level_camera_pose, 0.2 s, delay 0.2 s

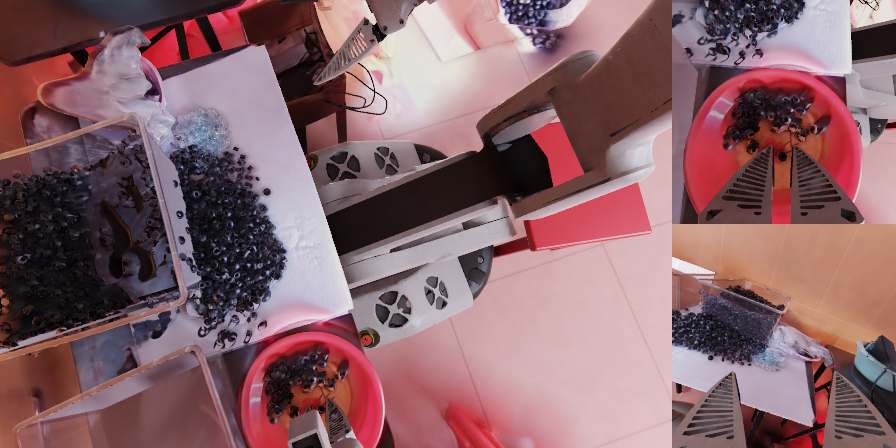R -52 591 394, -88 37 -29, -41 -33 85, 119. L -24 715 -178, -11 95 28, 93 -1 38, 23. Camera 737, 0 98 17, 100 0 0
R487648348412537471459467585119 L494679206489595528593499538023

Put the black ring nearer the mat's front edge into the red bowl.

L494668205489595528593499538037
